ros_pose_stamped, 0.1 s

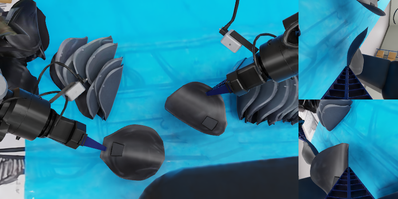R 357 -136 112, -4 73 -68, 57 -54 -61, 2. L 249 131 118, -28 -73 -62, -33 -54 78, 2. Camera 139 35 849, 28 -3 -96, -10 -99 0
right_pose: {position: {x: 0.3575, y: -0.1359, z: 0.1125}, orientation: {x: -0.873, y: -0.283, z: -0.101, w: 0.384}}
right_gripper: {position: 0.0018}
left_pose: {position: {x: 0.2490, y: 0.1309, z: 0.1180}, orientation: {x: 0.875, y: -0.215, z: -0.056, w: 0.431}}
left_gripper: {position: 0.0022}

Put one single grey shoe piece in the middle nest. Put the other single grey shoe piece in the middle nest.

right_pose: {position: {x: 0.3574, y: -0.1360, z: 0.1124}, orientation: {x: -0.873, y: -0.283, z: -0.100, w: 0.385}}
right_gripper: {position: 0.0000}
left_pose: {position: {x: 0.2410, y: 0.1036, z: 0.1002}, orientation: {x: 0.875, y: -0.211, z: -0.058, w: 0.432}}
left_gripper: {position: 0.0000}
